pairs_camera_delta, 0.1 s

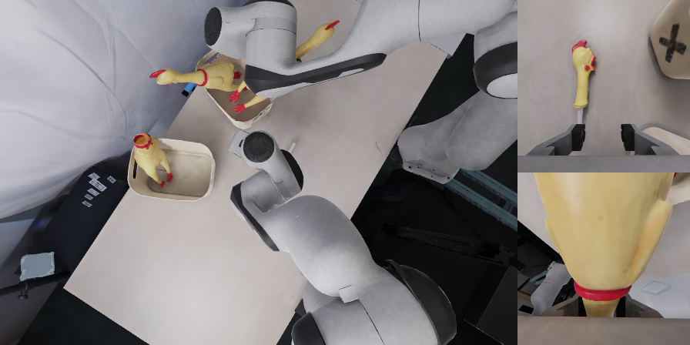R 92 -301 821, 65 -8 76, -39 -89 24, 28. L 14 -46 970, 5 3 100, -89 -45 6, 41. Camera 1092, 1 -9 -100

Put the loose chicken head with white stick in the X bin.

R: rotation rx=-0.1 ry=+0.0 rz=+0.0 grip=-28 | L: position x=+26 y=+3 z=+16 rotation rx=-1.0 ry=-1.9 rz=+0.2 grip=+1
